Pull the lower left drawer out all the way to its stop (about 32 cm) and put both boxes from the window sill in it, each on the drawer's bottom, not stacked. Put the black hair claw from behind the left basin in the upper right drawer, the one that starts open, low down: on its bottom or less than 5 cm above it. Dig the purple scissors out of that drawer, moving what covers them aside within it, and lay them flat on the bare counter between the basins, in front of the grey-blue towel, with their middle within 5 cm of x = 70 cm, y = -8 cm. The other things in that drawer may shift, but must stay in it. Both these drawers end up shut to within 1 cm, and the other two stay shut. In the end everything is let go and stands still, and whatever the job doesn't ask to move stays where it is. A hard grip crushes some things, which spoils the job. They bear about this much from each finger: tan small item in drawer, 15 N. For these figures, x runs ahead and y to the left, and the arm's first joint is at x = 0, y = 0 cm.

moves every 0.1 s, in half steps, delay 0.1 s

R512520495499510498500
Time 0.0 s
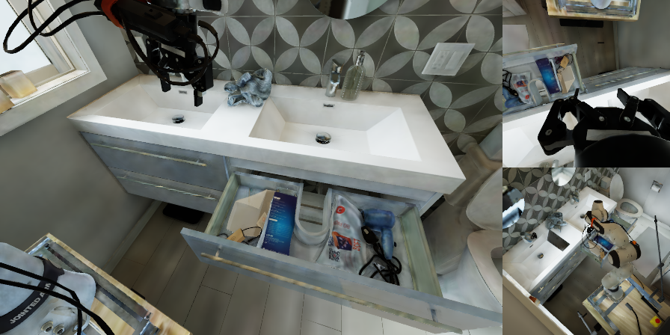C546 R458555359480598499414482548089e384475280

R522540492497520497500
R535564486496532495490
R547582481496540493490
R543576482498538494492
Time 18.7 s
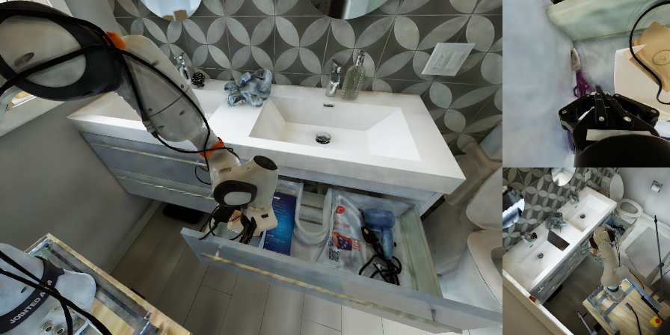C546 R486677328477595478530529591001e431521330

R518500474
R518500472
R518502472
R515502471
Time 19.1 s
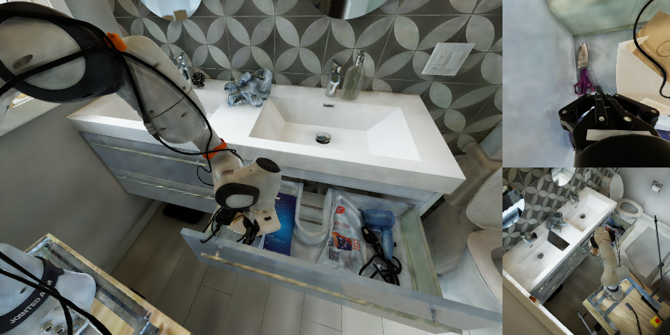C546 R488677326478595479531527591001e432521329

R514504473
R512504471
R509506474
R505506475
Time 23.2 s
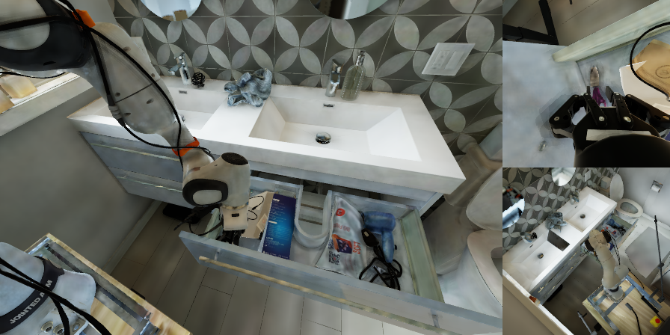C546 R474673324487595473556529577042e418514336

R498492504
R502496499
R503500497
R503502495
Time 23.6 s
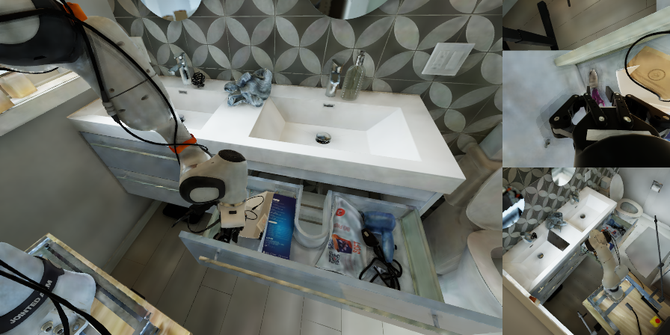C546 R473671325487596475557528578042e417512335

R505502496
R505502496
R505502496
R505502496
R505502496
R503504497
R503504497
R503504500
R503504500
hold
R503504500
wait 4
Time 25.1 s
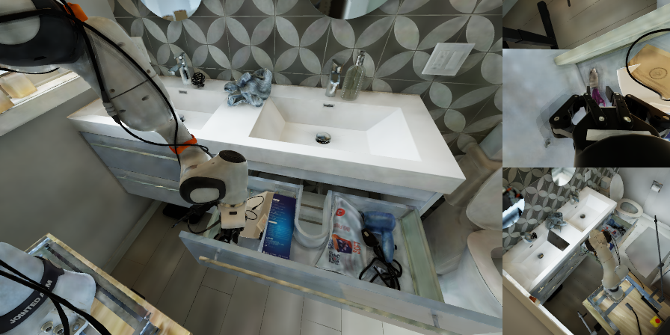C546 R474671325487596475557528577042e418512335

hold
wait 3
R493506501
R486512502
R483516501
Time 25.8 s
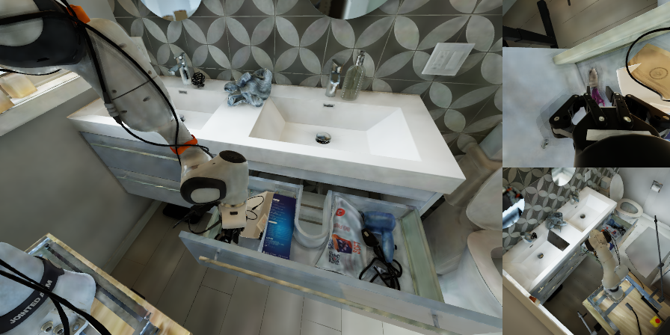C546 R474672325487596474556528578042e418513335

R481520503
R486520502
R493520501
R494520500
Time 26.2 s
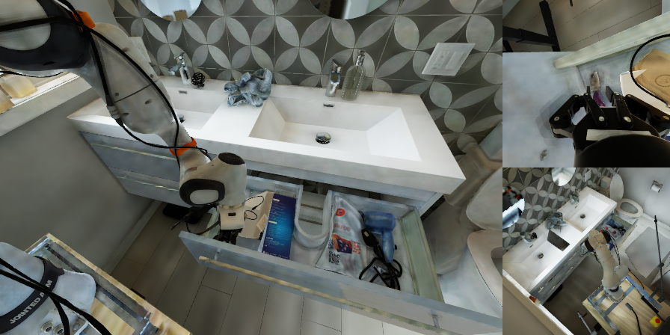C546 R472674325487595473555530578042e418514336

R497520500
R498520501503504497500
R498520501504504499500
R500516503504504499500
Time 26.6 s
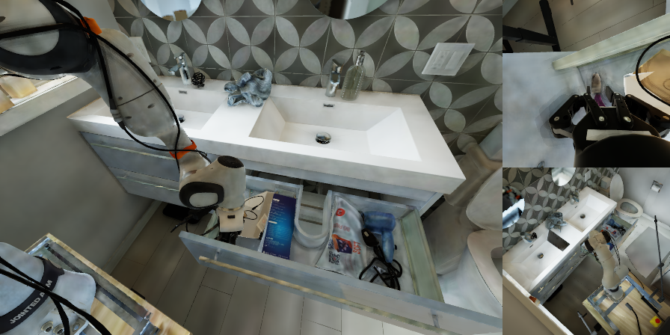C546 R471676324487595473555530578042e419515336

R500512506506504498500
R501508507505504496500
R501506507505504496500
R498504507
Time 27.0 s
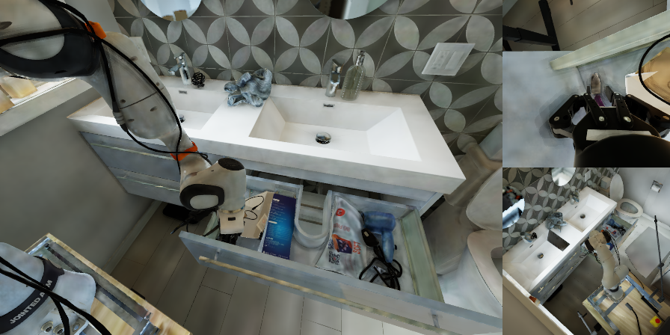C546 R471677323486595473555530578042e420516336

R498504507
R497504505
hold
hold
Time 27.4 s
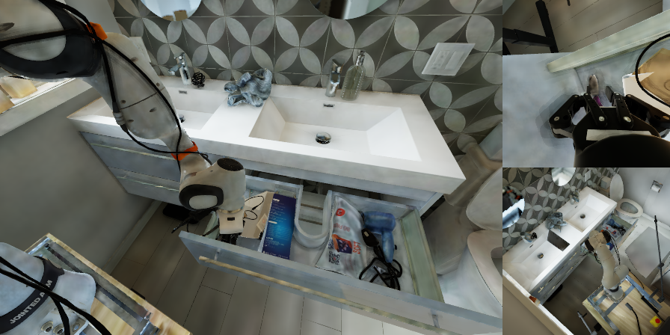C546 R471678324487596475557528577042e420516336

R499500498500500500460
R499500498500500500460
R499500498500500500462
R499500498500500500469
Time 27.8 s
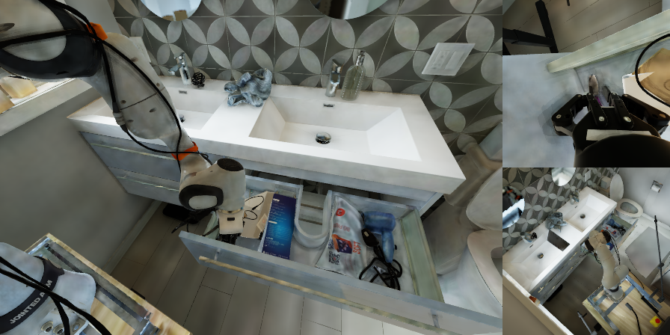C546 R471678324487596475557528577031e420516336

R499500498500500500469
R499500498500500500470
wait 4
R501482504
R505462512
R508442519
R509422526
R505418525
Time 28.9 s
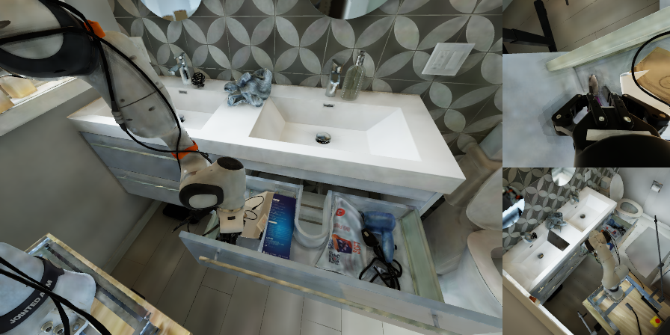C546 R473676325488596476557527578031e419515336

R498422523
R492440512
R487456503495500504490
R486468496494500505490
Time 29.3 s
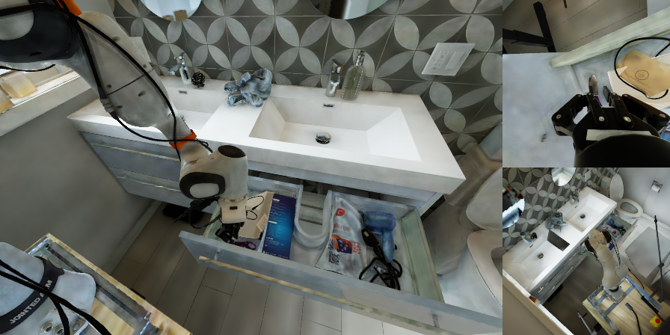C546 R475669329489597477557525578031e416511335

R486474493493500504490
R489476496493502504490
R490474498494502502490
R493476501
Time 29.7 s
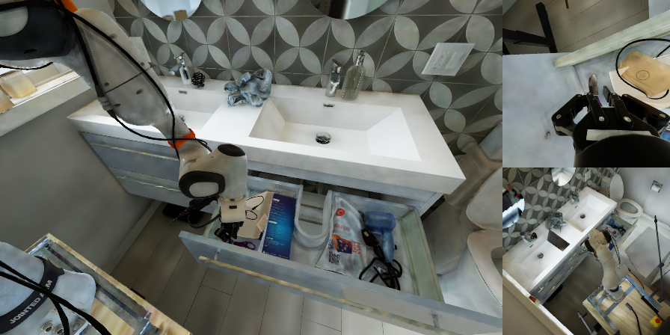C546 R474668329488596476557527578031e415510335

R494482502
R496490501
R499496498
hold
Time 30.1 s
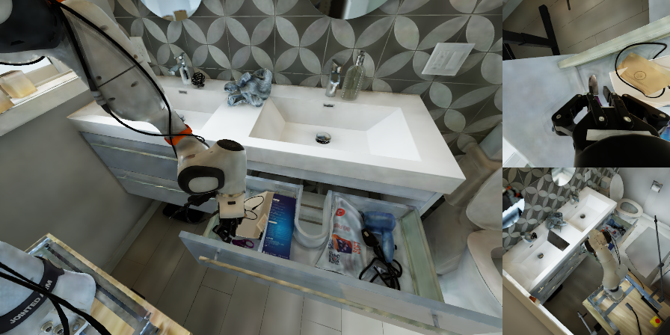C546 R473665329487596475557528577031e413508334

R502504499
R502504499
R503504500
R503504500
R503504500
R503504500
R503504500
R503504500
R503504500
R503504500
R503504500
R503504500
R503504500
R503504500
R512478508500494500490
R520450517500488500490
R533408530500480500490
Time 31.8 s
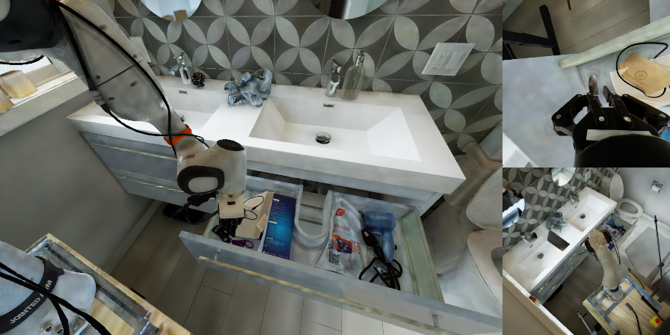C546 R474665329488596474556528578031e413507334

R536370540501474502490
R528344552503468503490
R519334557504462505490
R504340560502456506490
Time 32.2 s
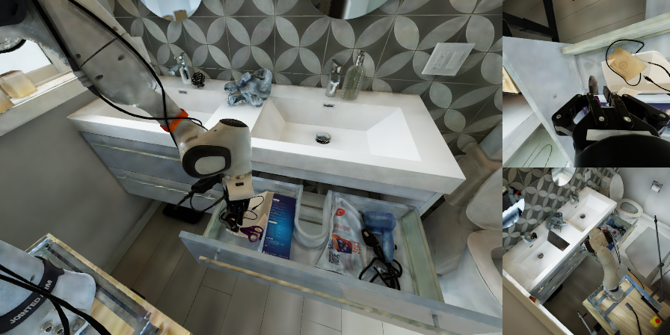C546 R481650334493596472546528584031e408501330

R494350560502450506490
R482366560501448504490
R477376559500446506490
R473384557500446506490
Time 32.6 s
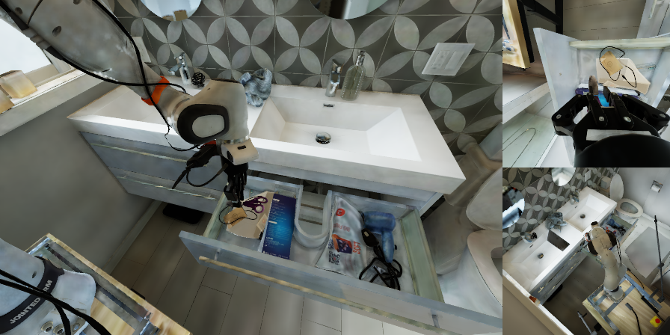C546 R484630343500596472525528593031e401491322

R474386556500446506490
R475390558501444504490
R475392558501444504490
R473400565500444506490
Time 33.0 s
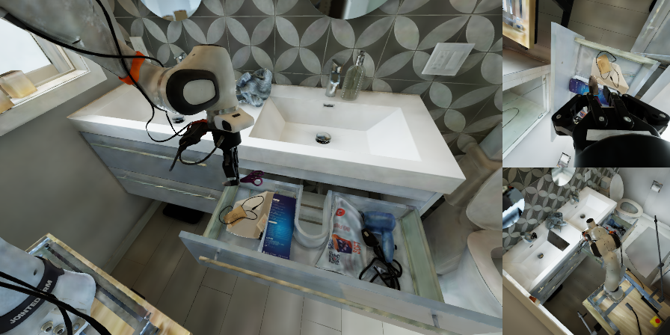C546 R482615352507596472499528596031e396485314

R471406571500444506490
R471420580498446504490
R470432586498448504490
R475450569498460504490
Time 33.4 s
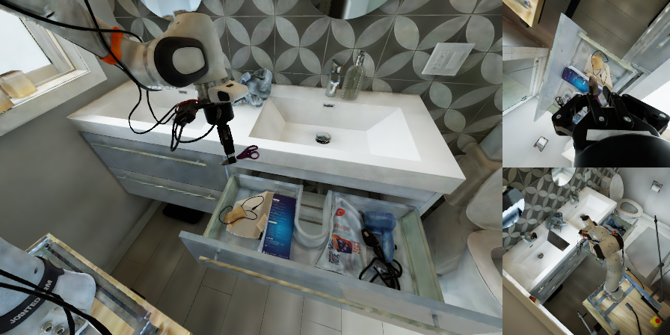C546 R480603363514596475473527592031e393482309

R476462570497462503490
R478470576497462503490
R478476579497462503490
R477484588496462501490
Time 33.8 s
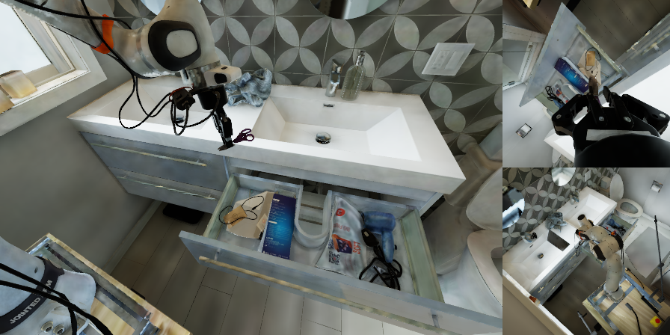C546 R477598374517596479456526586031e392482310

R480492593494462502490
R479498599494462502490
R484502577494472502490
R482504581495474504490
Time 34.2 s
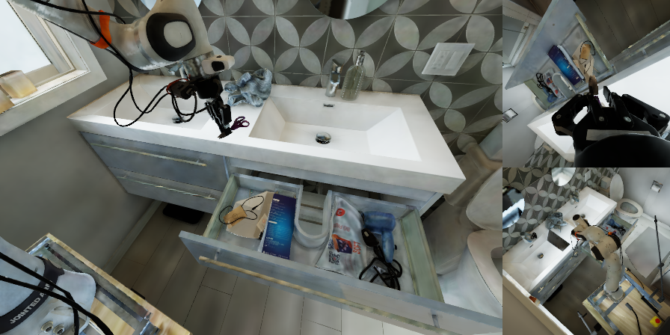C546 R475596386522596482442527577031e391483314

R480504588495472504490
R478502600497468505490
R479504581497476505490
R479506583497474505490
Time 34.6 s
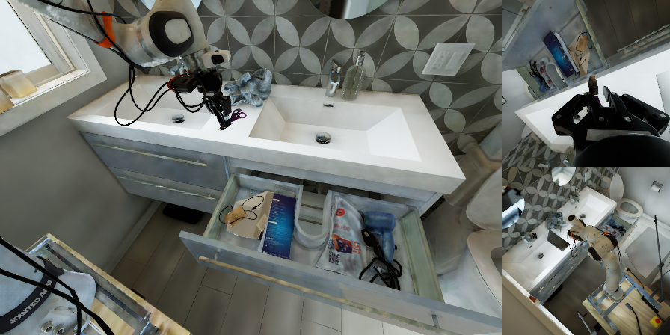C546 R473596397525596485432529568031e391486319

R479508589497472505490
R478510598497470505490
R481528595498474507490
R488542581498480507490
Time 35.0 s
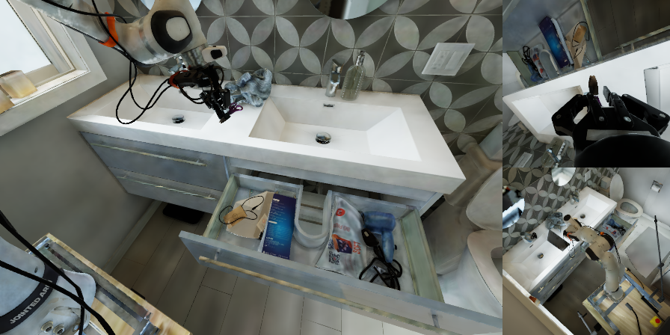C546 R471596409527595487424529558031e391490325

R493548563497486505490
R499550551498492504490
R499544543500494506490
R498540538502496506490
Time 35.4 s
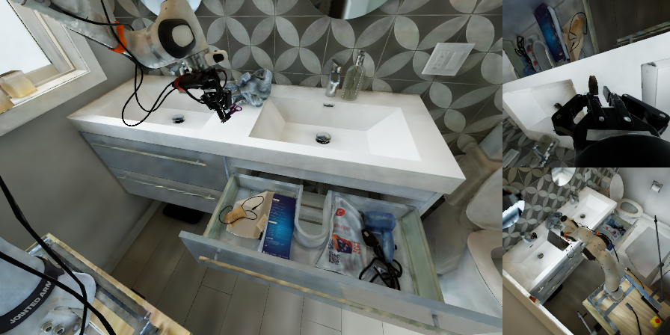C546 R471602416528595487421530553031e392495331

R497534534502496506490
R495524531504496505490
R493522529504496505490
R491522526504496505490
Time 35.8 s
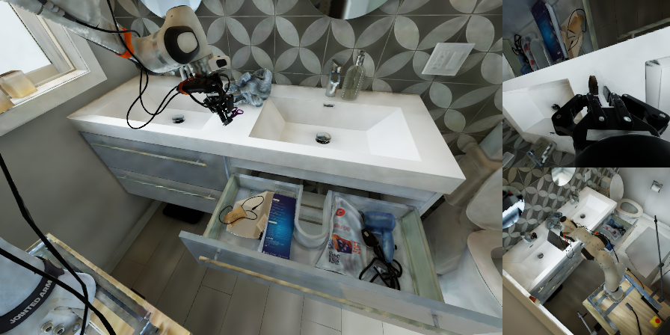C546 R472606417527595486420530552031e393498334

R489520525504496505490
R489522525504496505490
R491524523504496505490
R490522522504498505490
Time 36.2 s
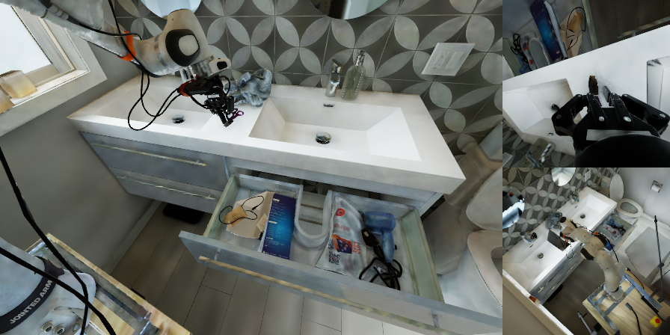C546 R472608418527595486420531552031e393499335

R490518522504498505490
R490514522504498505490
R490510522505498503490
R490508522505498503490
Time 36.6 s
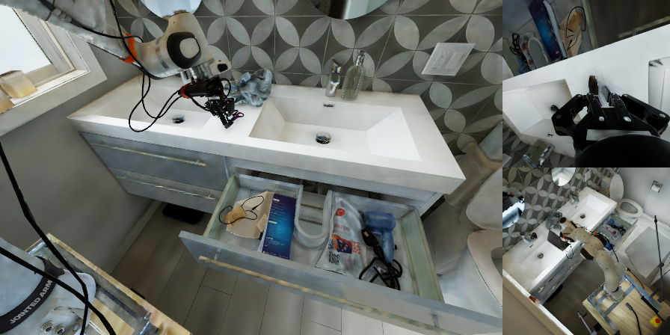C546 R472610418527595486420531552031e393500336

R488508520505498503490
R490508516504498505490
R495506512
R498502507
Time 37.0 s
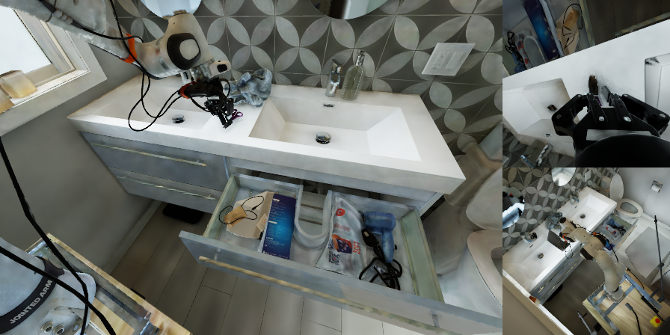C546 R471610420526596488420528552031e393500336

hold
hold
hold
hold
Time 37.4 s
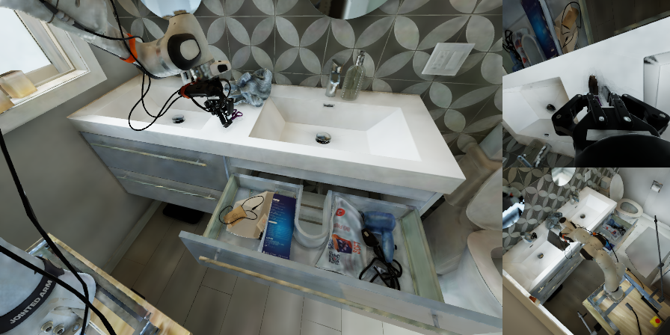C546 R471611421526596489419528552031e393500337

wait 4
R499500498500500500528
R499500498500500500528
R499500498500500500528
R499500498500500500520
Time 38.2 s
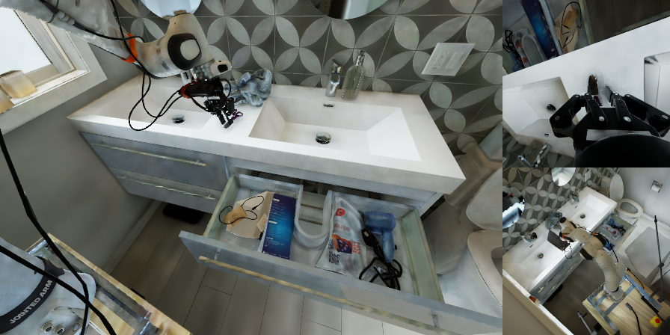C546 R471611421526596489419528552043e393500337

R499500498500500500511
hold
hold
hold
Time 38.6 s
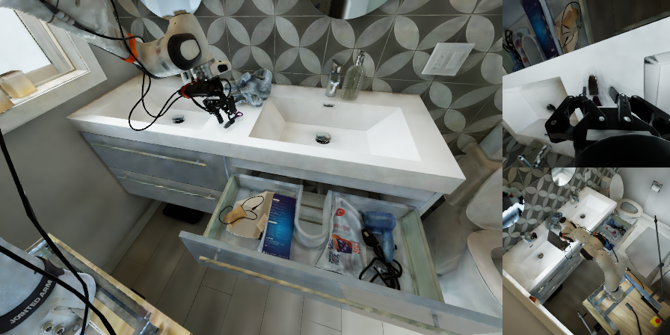C546 R471611421526596489419528552059e393500336

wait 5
R491476502
R485452504
R473428518504496499500
R461412525510494499500
R446420538519490497505
R435436547526484496505
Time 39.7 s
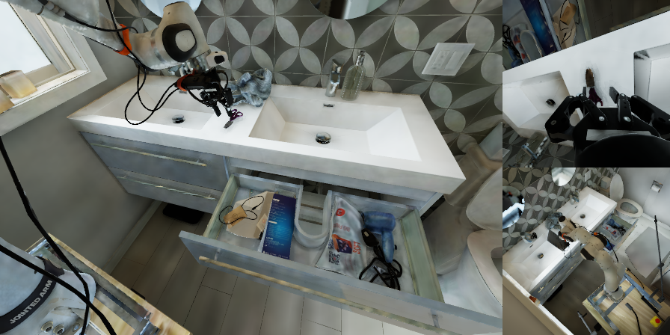C546 R468603425526596494418525552059e392498334

R446462533523486496500
R443476535527484495500
R441482539533484496500
R454486529526486496500
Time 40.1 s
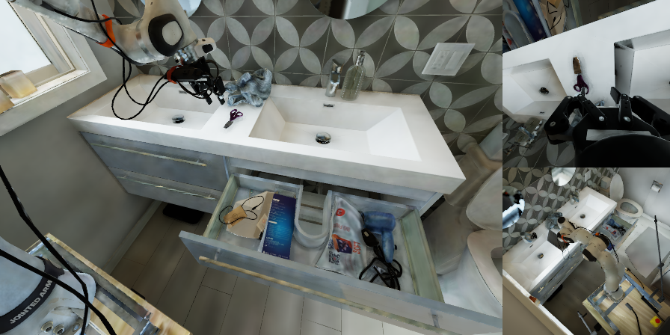C546 R461596434528595510415520549064e389493330

R445482531527484498507
R440478541533482498507
R451480531527486498505
R446482535530484498500
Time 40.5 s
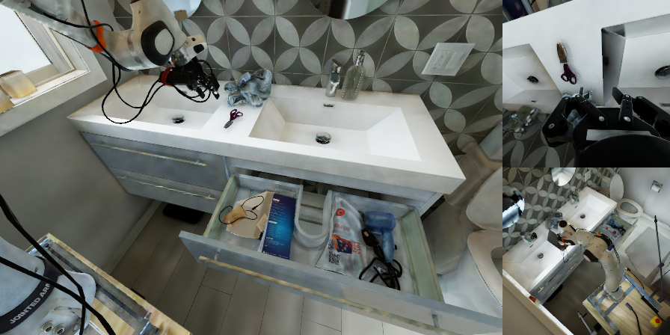C546 R454594442529592528412514545071e388491327

R443480541533482498500
R451484531526484499500
R449482536527484498508
R447478542531482497508
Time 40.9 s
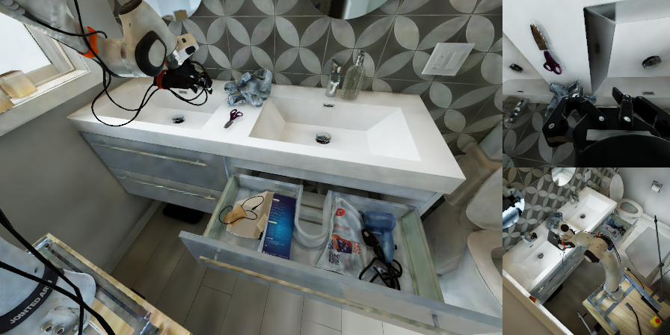C546 R447591450527585544409509540072e388490326

R459482532526486496506
R454484536529484497500
R452482546533482496500
R463488537526486496500
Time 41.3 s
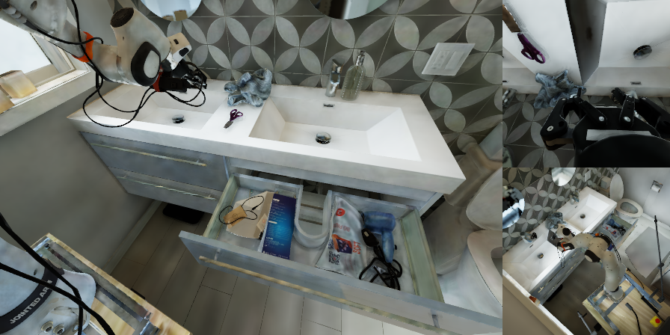C546 R440588458525577559406504533079e389491326

R462494545526486496507
R460498558527484495507
R463502558526486496505
R467512570524488498500
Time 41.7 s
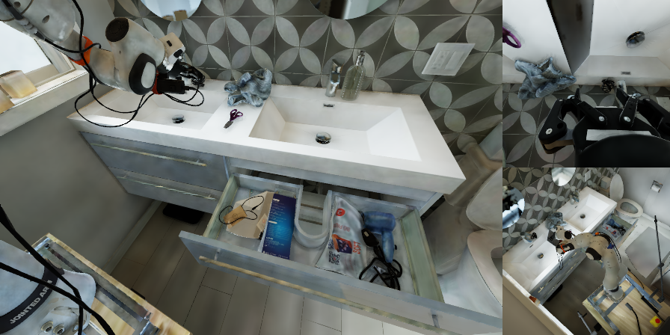C546 R433584464521566572404501526086e394492327

R472518584523488496500
R472520600523486496500
R482522584517490496500
R491528582510492497500
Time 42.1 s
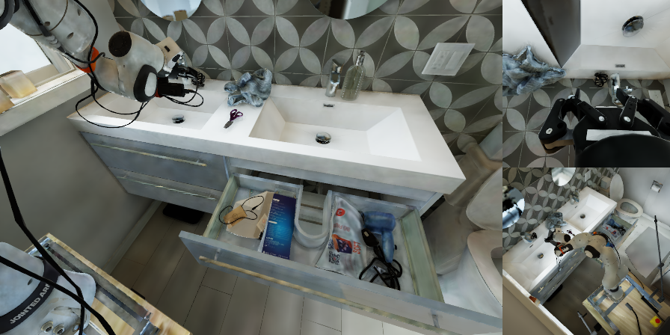C546 R427585473517557580402499522086e398498332

R498530575507494496500
R496526572505494496500
R492526567505496496500
R491528560502496496500
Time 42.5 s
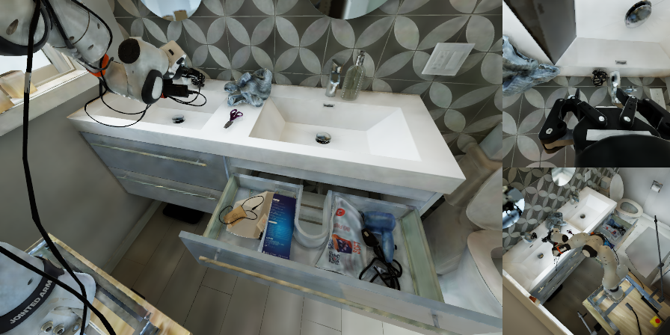C546 R427587481516554583402498520086e400505338

R492526549
R497524542
R498524538
R499524535
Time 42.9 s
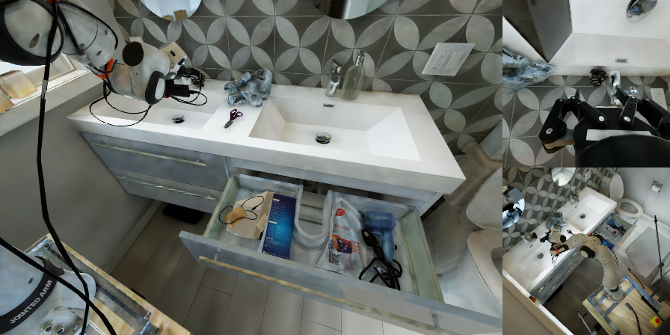C546 R426589487516552584402498520086e400509342

R497526534
R496526532
R496526529
R498524523
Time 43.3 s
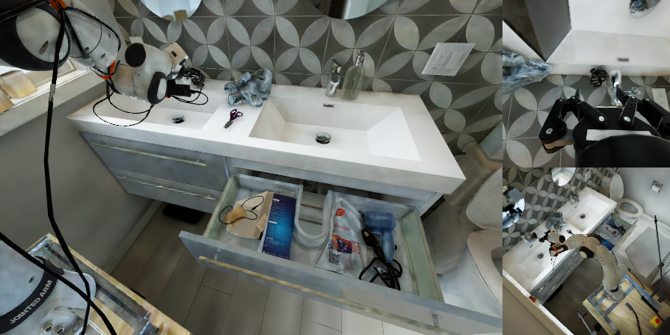C546 R426589490516552584402499519086e400511344

R497522518
R498520513
R496520511
R496520511
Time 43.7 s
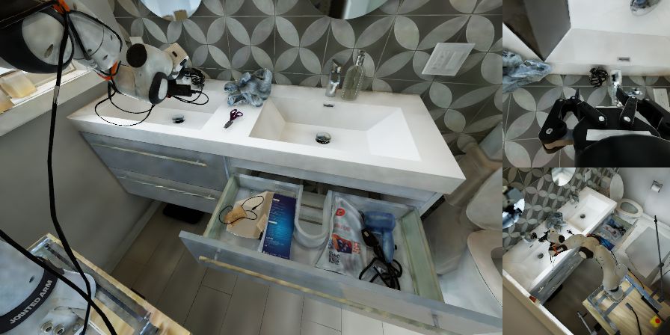C546 R426590491516551584402499519086e399513345

R495520510
R496516508
R498510507
R501506504
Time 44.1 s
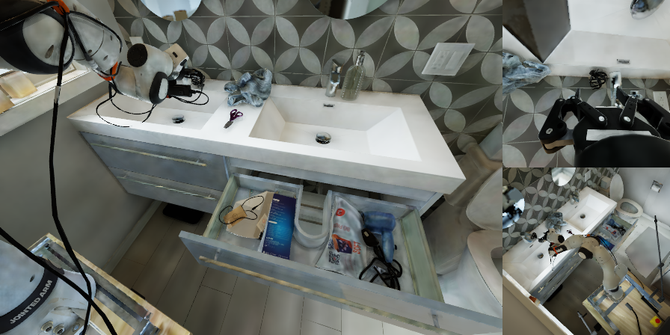C546 R425592492516553583402500518086e399514345

hold
hold
hold
hold
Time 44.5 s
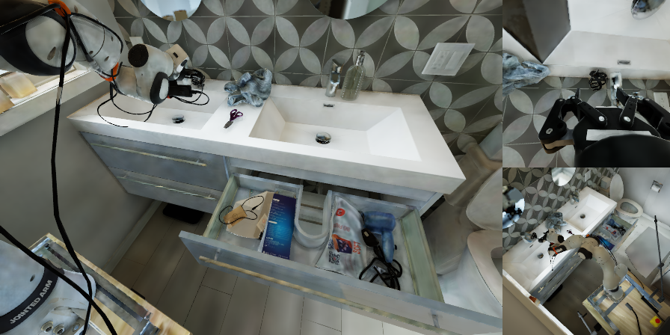C546 R425592493516553583402500519086e399515346

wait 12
R498504504502498509500
R501508510504498517500
R504518523506496532500
R510524533508496540500
R518528545512496548500
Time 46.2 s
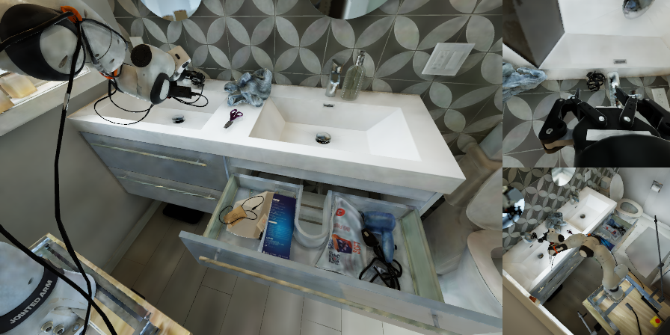C546 R424594493510554583402491518086e404517345

R524528553516498552500
R525528560516498550500
R524530566515500545500
R521532571512502532500
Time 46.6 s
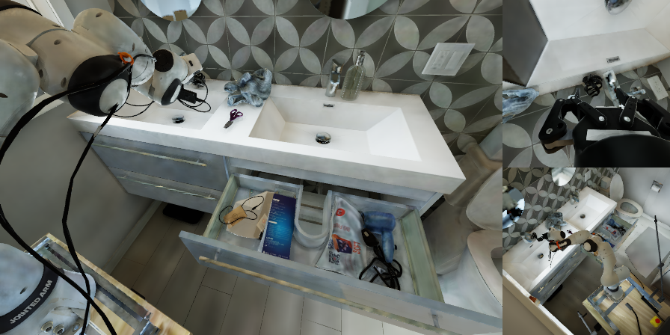C546 R424598498494552585407467514086e419528343

R517532575511502519500
R512532573508504509500
R510528568507504502500
R511524559506504498500
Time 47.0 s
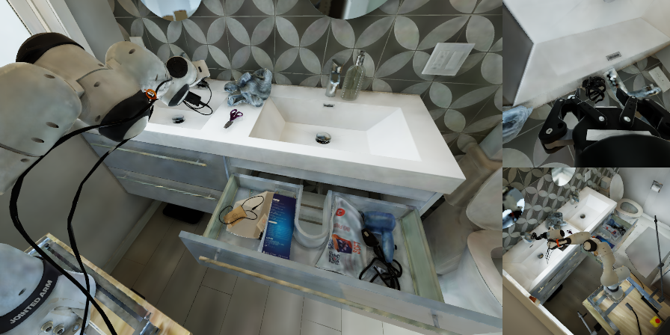C546 R424602506488549586412455513086e421541346

R511520551505502496500
R517518541
R519518534
R521514524
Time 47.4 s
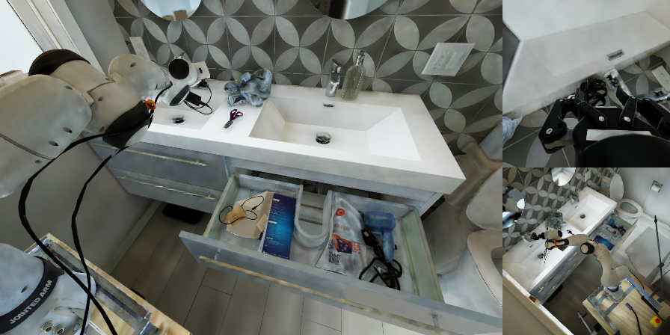C546 R423604512487548587412454512086e417548350

R519514523
R517516523
R515516524
R515516521
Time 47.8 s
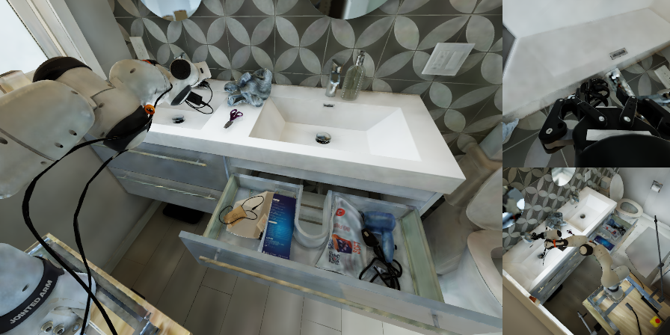C546 R423605514487548587412454512086e414551352

R516514515
R518512511
R516512507
R518510506
